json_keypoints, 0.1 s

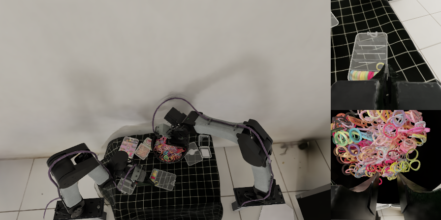R 257 -65 55, 3 33 -94, 99 -13 -1, 34. L 81 75 26, -34 -91 -25, -94 35 1, 1. Camera -137 14 993, 54 -2 -84, -7 -100 -2
{"right": {"points": [253.0, -104.0, 168.2, 229.9, -61.3, 55.2, 283.2, -68.3, 54.5]}, "left": {"points": [122.1, 183.4, 55.8, 71.2, 78.2, 26.5, 90.8, 70.9, 26.3]}}

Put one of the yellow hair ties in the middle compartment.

{"right": {"points": [254.6, -101.0, 165.3, 231.3, -58.4, 52.3, 284.6, -65.4, 51.5]}, "left": {"points": [122.1, 183.3, 55.9, 71.9, 77.8, 26.5, 90.7, 70.9, 26.3]}}
